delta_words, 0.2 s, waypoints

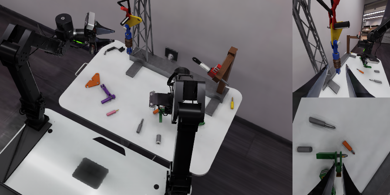R 94 1165 749, -24 96 15, 4 -14 99, 15. L -134 946 957, 100 2 2, 2 6 -100, 44. Camera 1233, 0 82 57, 100 0 0

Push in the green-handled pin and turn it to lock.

R left 22 up 23 away 18 cw 4 tipleft 1 close 15 L left 4 up 5 near 17 tipaway 3 ccw 7 tipleft 1 open 1
